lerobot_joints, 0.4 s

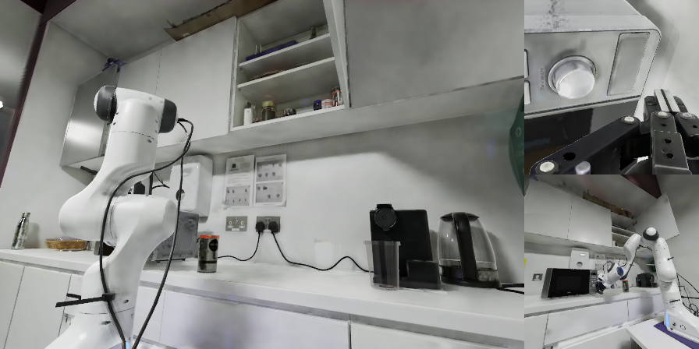R joints 33 0 23 -142 -121 144 54, 385 445 447, 83 33 -44, -41 -17 -90, 0. Camera -373 -580 529, 85 47 25, 48 -88 3
{"j1.pos": 33.3, "j2.pos": -0.2, "j3.pos": 23.2, "j4.pos": -141.7, "j5.pos": -121.0, "j6.pos": 143.9, "j7.pos": 53.7, "grip.pos": 0}

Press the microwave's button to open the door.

{"j1.pos": 31.7, "j2.pos": 5.6, "j3.pos": 22.3, "j4.pos": -136.1, "j5.pos": -125.9, "j6.pos": 142.8, "j7.pos": 55.0, "grip.pos": 0}
